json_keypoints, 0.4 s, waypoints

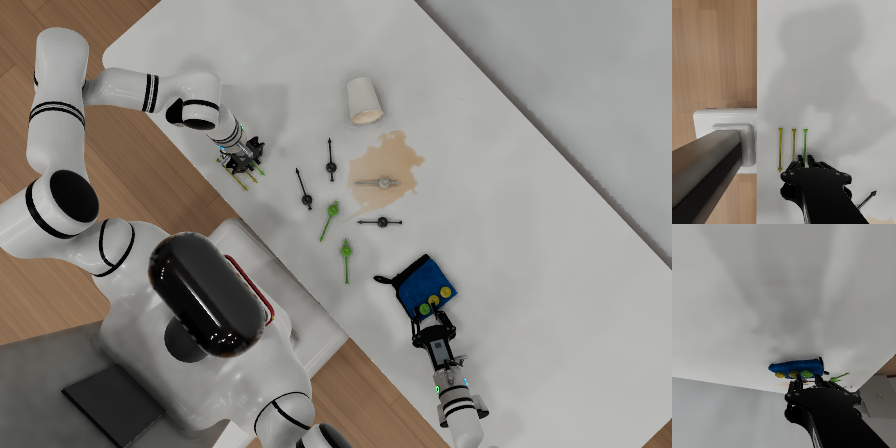R 252 -272 41, 43 69 -58, -85 53 -1, 30. L 227 207 14, 0 -17 -99, 100 -3 0, 13. Camera 197 -74 1321, 5 5 -100, 69 -72 0
{"right": {"points": [199.8, -355.6, 110.0, 273.0, -285.5, 41.2, 230.7, -259.3, 40.9]}, "left": {"points": [227.9, 227.9, 131.9, 243.9, 206.8, 13.7, 211.0, 207.6, 13.7]}}

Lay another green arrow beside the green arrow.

{"right": {"points": [200.5, -354.0, 130.5, 272.8, -283.4, 61.5, 231.7, -258.0, 61.3]}, "left": {"points": [226.4, 220.6, 164.8, 242.5, 199.5, 46.6, 209.2, 200.7, 46.6]}}
